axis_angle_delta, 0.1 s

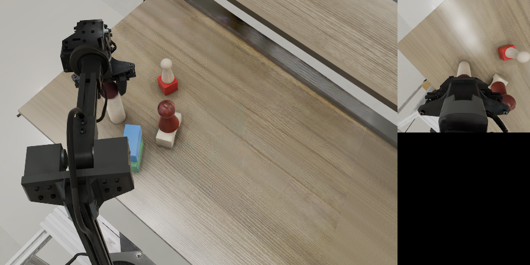R 232 245 107, 0 2 -100, 80 -60 -1, 32. Camera 7 -146 833, 32 27 -91, 65 -76 0

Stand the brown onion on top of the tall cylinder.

position: -0.1 -0.1 -0.3; rotation: -0.42 0.84 -0.35 0.6; gripper: 2.5
